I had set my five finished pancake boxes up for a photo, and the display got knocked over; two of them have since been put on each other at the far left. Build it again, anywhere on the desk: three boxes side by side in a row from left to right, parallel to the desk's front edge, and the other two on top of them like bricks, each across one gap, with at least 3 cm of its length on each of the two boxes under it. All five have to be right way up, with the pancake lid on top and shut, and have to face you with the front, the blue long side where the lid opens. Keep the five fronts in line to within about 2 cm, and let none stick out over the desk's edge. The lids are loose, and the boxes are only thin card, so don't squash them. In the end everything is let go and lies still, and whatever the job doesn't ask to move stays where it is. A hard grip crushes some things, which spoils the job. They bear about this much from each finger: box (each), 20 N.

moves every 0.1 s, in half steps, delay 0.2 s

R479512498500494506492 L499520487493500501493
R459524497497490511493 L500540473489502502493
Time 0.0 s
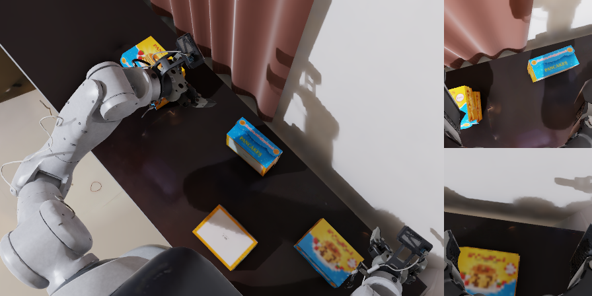C575 R605774265553559561576498436121e529762164 L483738358572559537546499411121e387747297

R431544490495484518481 L500570453479504503483e461490481
R408554489496478525484 L500590441472504505486e453486478
R397564486496476528475 L494606435468504510478
R397564486495476527482 L496608430466506507485
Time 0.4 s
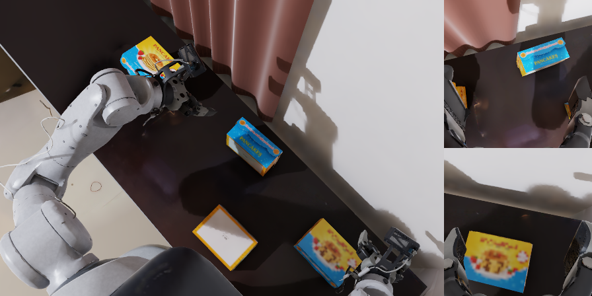C575 R594780265540565565582505443106e527763161 L483747351572563529545490411107e384747294

R395568483493474528474 L496608430464506506477e477500472
R393566484493474528482 L497608432466504507484e475494479
R393566484493476528475 L494610432467504509477
R390568487495474530483 L496608430466504507485
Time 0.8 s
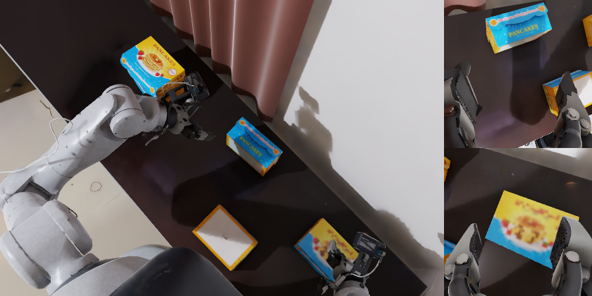C575 R572793263514572568589521459075e521764156 L483768338569571511543471414080e379748288

R389570486493474531474 L497608429466504507477
R392570486493474531482 L499606431467504506484
R390568487495474530474e498498491 L497606429467504506477e506508489
R390568487495474530482e502498493 L497606429466504507485e510508493
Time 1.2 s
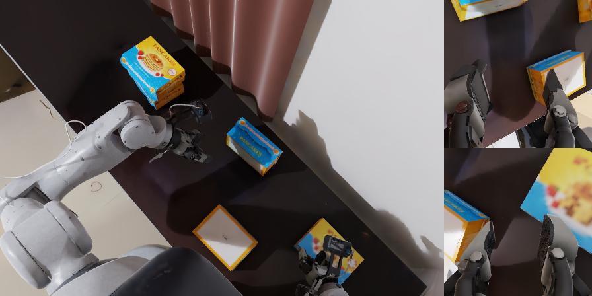C575 R550806260486575565589538475044e517765153 L482790324566575492542454422052e379749284

R395566483493474528477 L496606430466506507477
R399564485492476527485 L500602432467504506484
R420548493495482521483 L498600433467504506480
R439534496496486517490 L500596435467504506487
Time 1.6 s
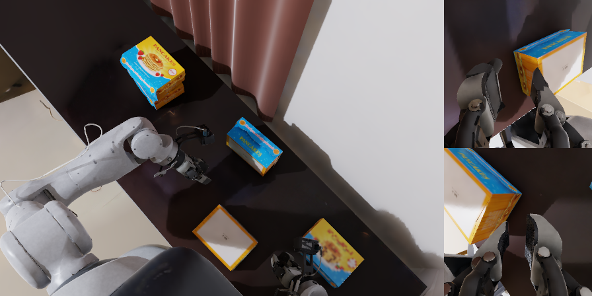C575 R525820257457571556581557491010e517765153 L481814309561573469542437435021e383753281

R470516497498492510500e517496501 L501576450476502506485
R490506501e521492494 L501556463481502504492
R503504497 L502526482490500501500
L500508494
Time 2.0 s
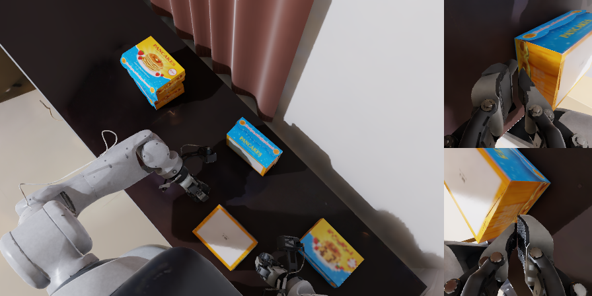C575 R517824257448567552577564495000e517765155 L481828299558568456543428445000e389756280

hold
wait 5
R490514507500502500500 L510516488
R478528515 L519532477500502500500
R468526519 L522528468
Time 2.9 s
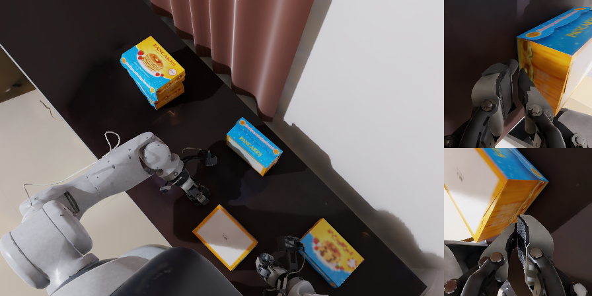C575 R517825257449568552578563495000e518765155 L482831297558567455544427447000e391757280

R468514521 L524516473
R484504515 L513506485
R494500508 L503502494
hold
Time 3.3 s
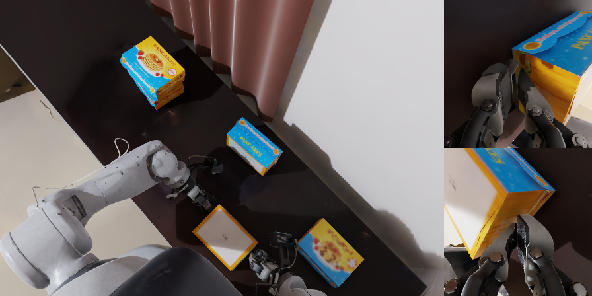C575 R513829260448568552577563494000e516766157 L485835292558567454543427447000e394759278

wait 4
R499500501 L500502497
hold
hold
hold
R491502511 L507498490
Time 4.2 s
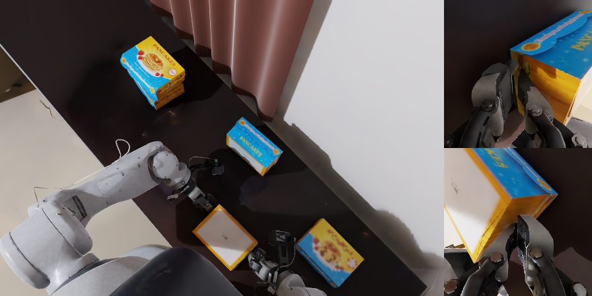C575 R512829260448568552577563494000e516766158 L486835292558567454543427447000e394759278

R490502512 L510498488
R490498509 L509496489
R490496507 L506496489
R491496502 L506496489
R493494501 L506496492
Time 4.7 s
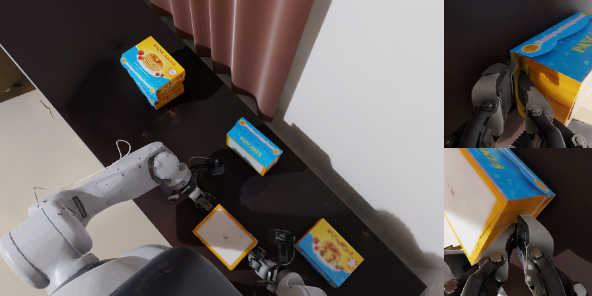C575 R512830261449569552578563493000e515766158 L486836292557568455544428447000e394759278

R494494500 L505496493
R494496500 L505496493
R500480503512500489500 L510480499509502486500
R503466506522500480500 L515462505519502477500
R500462503526500476500 L514458506524502473500
R501468501525500477500 L514462506524502473500
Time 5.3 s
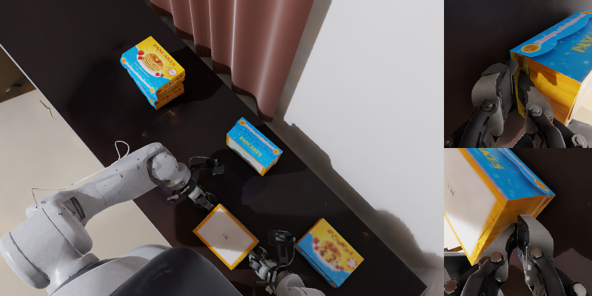C575 R513828262453569556581558496000e515766156 L487834293561567458540428443000e393759277

R496482498513500488500 L507478499513502485500
R494492497 L502492496
R497496500 L503496497
R499496501 L503496497
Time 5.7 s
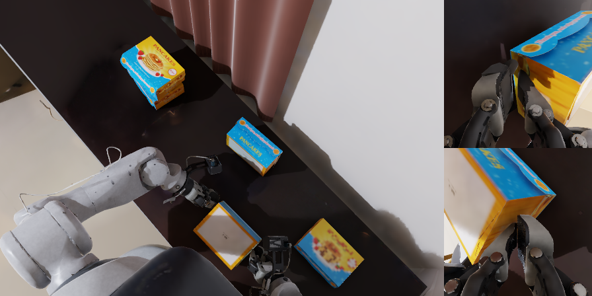C575 R514823262462567564588547503000e512765149 L489828294569563466530432434000e387757274

L503496497
L503496497
L503496497
L501496499
L501498499
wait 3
R500490503512500489500 L507486502509502489500
R504480504522500480500 L512474508518502478500
R500478500524498475500 L510472507522502474500
R501480499524500475500 L508474506524500475500
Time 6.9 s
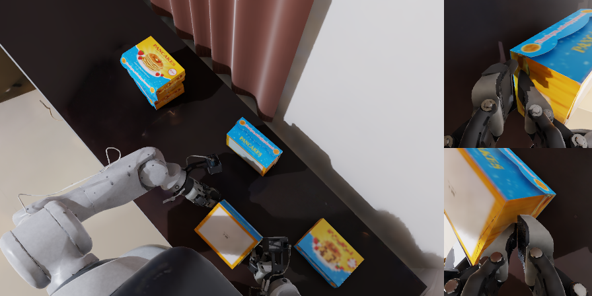C575 R515821263468564570592540506000e511764146 L490826296574560470524434429000e386757272

R499484499524500475500 L507476507524500475500
R497488497522500477500 L508476506524500475500
R497492500522498477500 L507482507524500475500
R500494500521500475500 L507482505524500475500
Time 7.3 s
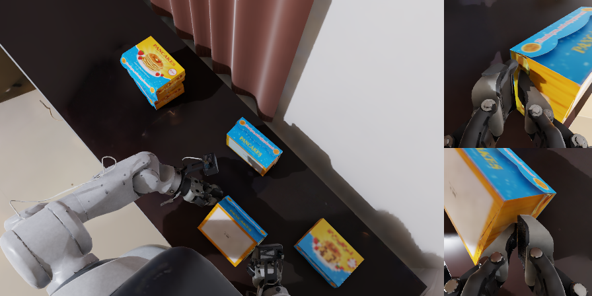C575 R516817264479556580597522510000e508762140 L492821297584550478513443419000e383756269

R497498500522500477500 L504486504522500477500
R496500498522500477500 L504490504522502477500
R497504497521500475500 L504494502522502477500e495496510
R499506499521500475500 L504494502522500477500e495496515
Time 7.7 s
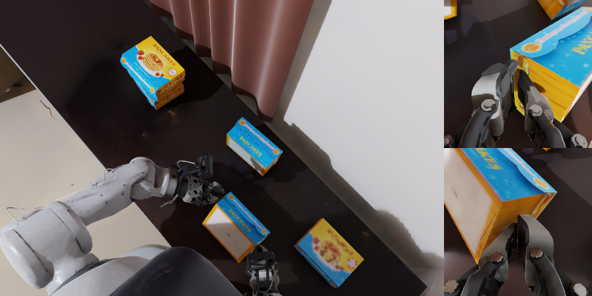C575 R517814265488544589599502512000e506760136 L494816299592537485503458409000e382756266

R497512500522500477500 L503498500524502478500
R497514500522500477500 L504500502524502478500
R499514501521500475500 L503504503524502475500
R501514504522500474500 L504506502524500475500
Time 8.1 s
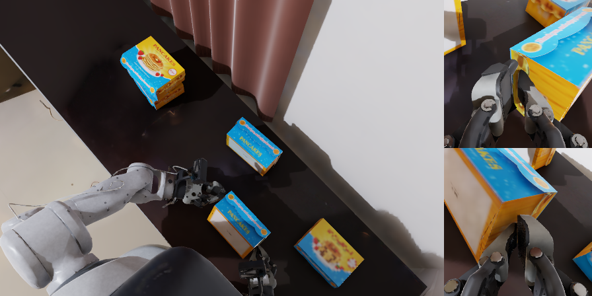C575 R518814266496529596598482510000e505760135 L496814300597521490496474403000e382756268

R501518504524500475500 L504510502524500478500
R500520506521500478500 L504508499522502480500e527510524
R500516506512500486500 L503508500513502488500
R500512506507500490500 L501512499509502492500
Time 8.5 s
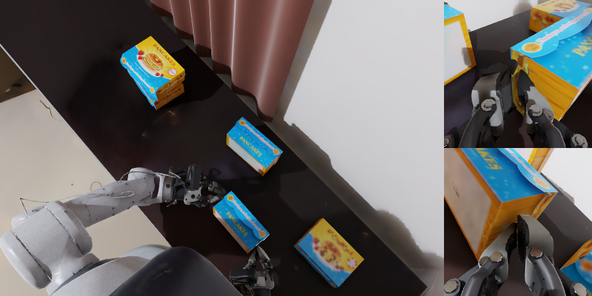C575 R519816266501510599592461503000e505762139 L497814301600502492492495400000e387758271

R500510506509500489500 L501510499510500491500
R498514504509500489500 L500512497510500491500
R497514506509498489500 L503510497510502491500
R497512506507498490500 L503510497509502492500
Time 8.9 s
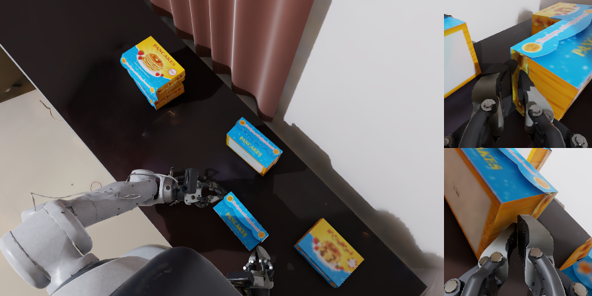C575 R519818267502504600589455500000e504764143 L497815301600496492492501400000e391759273

R500506506503500494500 L503508497
R496504504 L502506496
R494502503 L500504494
R494502503 L500504494
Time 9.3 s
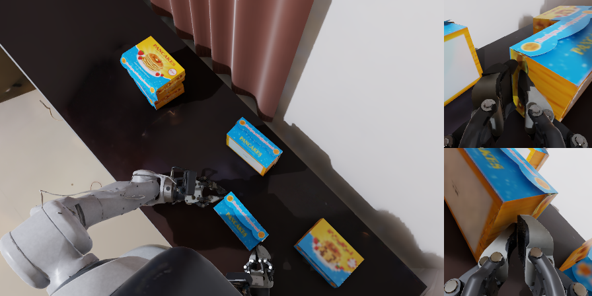C575 R519820267502500600587450498000e504765147 L497816301599492491492506401000e394760275

R496502501 L500504494
R496502501 L500504494
R496502501 L500504494
R496502501 L500504494
R496502501 L500504494
R496502501 L500504494
R496502501 L500504494
R496502501 L500504494
R499502496 L496504501
R505502490 L490504507
R521502475500500503500 L478502520
R537502460 L467498536501500504500
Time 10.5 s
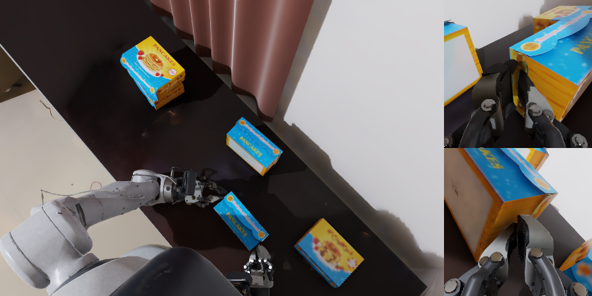C575 R519820267501500600587450499000e505765146 L497816301599492490491506401000e393759275

R546498455502510520500 L476478527507504513500
R544494456504516537500 L490458509511510520500
R538492459504520545500 L502436493513516523500
R538490459504522551500 L506432486516518526500
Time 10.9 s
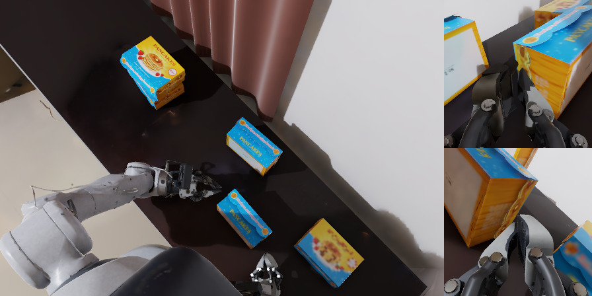C575 R526819260506498600592461494000e505763142 L493814305599499487488508401000e389757277

R543490458506522554500 L509434483516518526514
R547490457508522550500 L511444485516516526506
R560490453509524548514 L511452485516516526523
R567488452512522551508 L511456485515518525519
